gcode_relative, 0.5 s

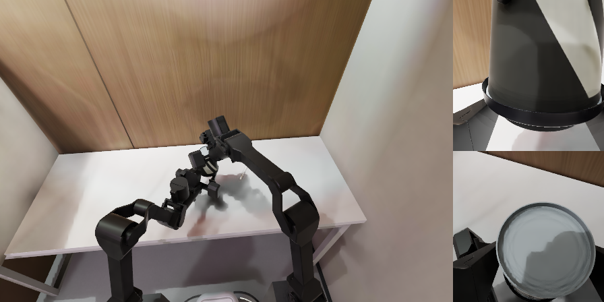R 465 10 196, 53 43 -74, 49 -86 -15, 69. L 453 18 120, 85 -51 -11, -51 -86 0, 69. Camera -100 -25 800, 70 -5 -72, -8 -100 -1

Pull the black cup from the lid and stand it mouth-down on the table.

T1 G91 G1 X-0.2 Y-0.9 Z-0.9 A0.0 B0.0 C0.0 S67.0
T2 G91 G1 X-1.3 Y1.2 Z-9.7 A0.0 B0.2 C0.1 S65.7
